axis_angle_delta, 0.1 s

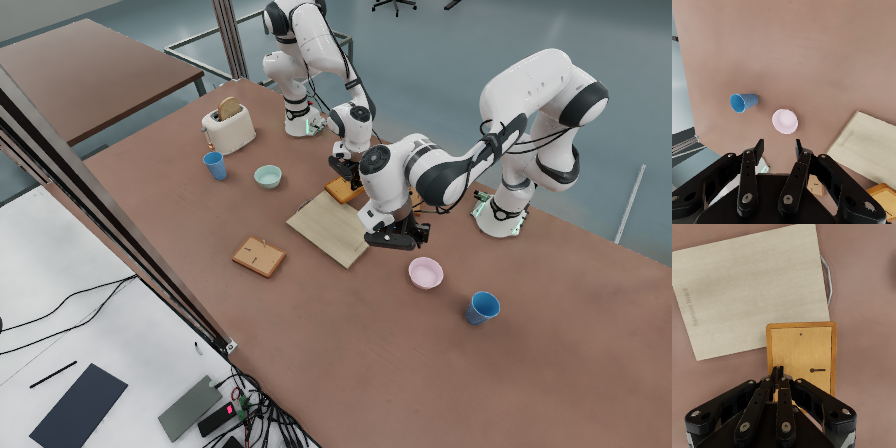R 244 -7 95, 0 -4 -100, -25 -97 3, 7. L 490 348 295, -25 27 -93, 25 -91 -33, 56. Camera 1017 493 1056, -48 -37 -80, -60 80 -1

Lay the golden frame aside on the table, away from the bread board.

right position: -4.1 -2.2 1.1; rotation: 0.15 0.04 -0.99 7.4; gripper: 0.0
left position: -2.4 -1.6 -2.4; rotation: 0.78 -0.25 0.57 4.3; gripper: 5.5
